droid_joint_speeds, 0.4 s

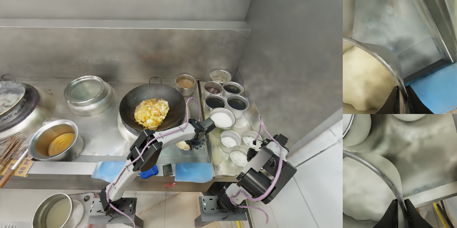R joints -49 84 47 -41 -9 -26, 199 -452 132, 26 -6 -96, -37 -93 -4, 6. L joints -57 135 115 -58 -7 -25, 295 -158 131, 22 -12 -97, -52 -85 -1, 5. Camera -128 -9 917, 64 -2 -77, -2 -100 1

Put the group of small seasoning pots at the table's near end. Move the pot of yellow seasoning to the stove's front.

[0.01, 0.05, -0.08, 0.13, 0.00, 0.01, 1.00, -0.03, 0.22, -0.03, 0.22, 0.00, -0.04, 1.00]
